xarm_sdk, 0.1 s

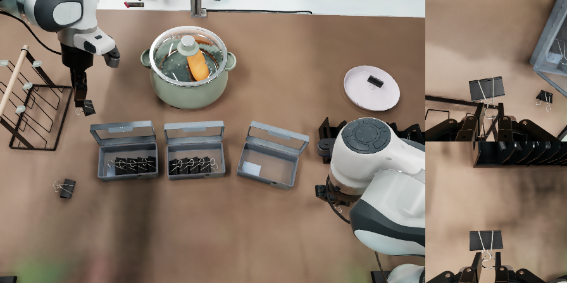R 211 -360 97, -3 -29 -96, -9 -95 29, 21. L 498 336 117, -39 21 -90, -88 -38 29, 22. Camera -8 2 863, 45 -4 -89, -2 -100 4
right.set_servo_cartesian([210.7, -360.3, 96.9, 162.9, 0.0, -5.2])
right.set_gripper_position(200)
left.set_servo_cartesian([497.5, 335.5, 117.2, 162.0, 19.5, -73.0])
left.set_gripper_position(210)

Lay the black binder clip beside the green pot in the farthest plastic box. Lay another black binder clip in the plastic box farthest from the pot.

right.set_servo_cartesian([212.1, -361.0, 102.5, 163.3, 0.4, -5.3])
right.set_gripper_position(0)
left.set_servo_cartesian([497.6, 335.6, 113.5, 161.8, 19.3, -73.0])
left.set_gripper_position(0)
